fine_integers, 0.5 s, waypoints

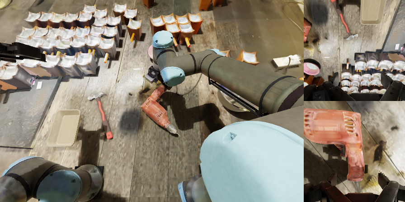R 477 -52 98, 0 0 -100, 68 73 0, 86. L 373 366 434, 50 -2 -87, -1 100 -2, 88. Camera 74 -7 759, 42 0 -91, -1 -100 0
47656,-5198,9771,-11481,-29230,-19,8584,37278,36636,43386,-182,26216,-279,8760

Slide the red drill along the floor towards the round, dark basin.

46611,-4397,2516,-11340,-29288,-24,6960,37278,36637,43388,-182,26215,-279,8760
